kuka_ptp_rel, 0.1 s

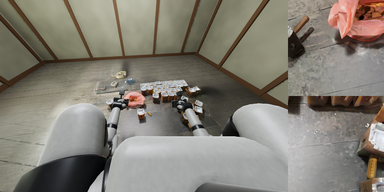R joints 7 15 0 -97 1 40 0, 581 -278 404, 72 -12 -68, 2 -98 20, 89. L joints 6 14 1 -98 0 40 0, 591 280 418, 74 12 -66, -1 -98 -20, 89. Torso joints 320. Base. Camera 66 59 1039, 69 0 -72, 0 -100 0

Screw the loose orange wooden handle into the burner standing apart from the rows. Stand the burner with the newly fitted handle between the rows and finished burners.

SET_base({forward 4.4, left -2.7, turn_left 0.46})
